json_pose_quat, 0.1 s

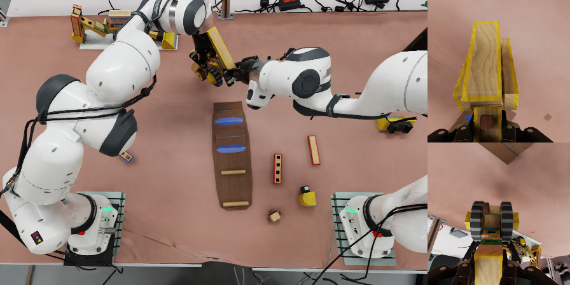R 467 -6 301, 57 48 -67, -64 76 0, 32. L 563 70 192, -16 -12 -98, 63 -78 0, 32. Camera -49 27 1057, 31 3 -95, 0 -100 -3
{"right": {"position": [0.467, -0.006, 0.301], "rotation": [0.384, -0.314, 0.857, 0.139], "gripper": 0.032}, "left": {"position": [0.563, 0.070, 0.192], "rotation": [0.032, 0.938, 0.330, -0.097], "gripper": 0.032}}

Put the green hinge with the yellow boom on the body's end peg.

{"right": {"position": [0.469, -0.009, 0.297], "rotation": [0.382, -0.313, 0.859, 0.137], "gripper": 0.000}, "left": {"position": [0.560, 0.066, 0.194], "rotation": [0.032, 0.939, 0.329, -0.099], "gripper": 0.000}}
